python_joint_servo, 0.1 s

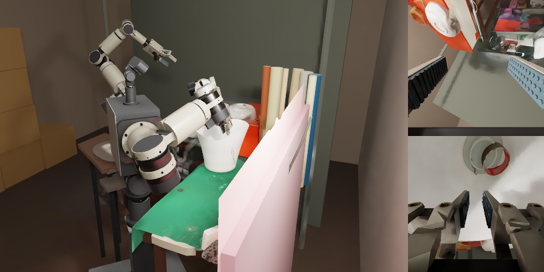R joints 19 112 161 52 104 -56 45, 462 26 214, 37 32 -87, -50 86 10, 19. L joints -121 41 73 -93 53 -81 -42, 341 521 496, 78 2 -63, -31 88 -36, 76. Camera -230 -1394 766, 35 87 -34, 93 -37 0
right.servo_j([0.332, 1.959, 2.811, 0.901, 1.820, -0.980, 0.794])
right.gripper.move(0.019)
left.servo_j([-2.113, 0.720, 1.282, -1.616, 0.922, -1.419, -0.725])
left.gripper.move(0.076)

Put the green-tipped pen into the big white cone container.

right.servo_j([0.457, 1.866, 2.774, 0.930, 2.040, -0.977, 0.736])
right.gripper.move(0.024)
